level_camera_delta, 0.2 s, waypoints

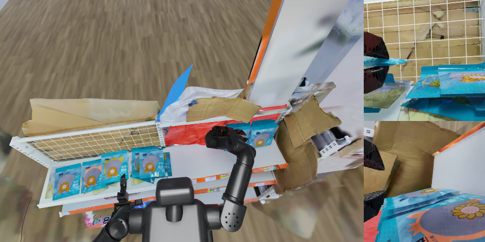R 430 1158 649, 92 39 8, -14 15 98, 36. L -420 1283 420, -14 3 99, -3 100 -4, 11. Camera 1375, -1 83 56, 100 2 0

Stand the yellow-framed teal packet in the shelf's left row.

R500499500500500500501 L502485479503499501489
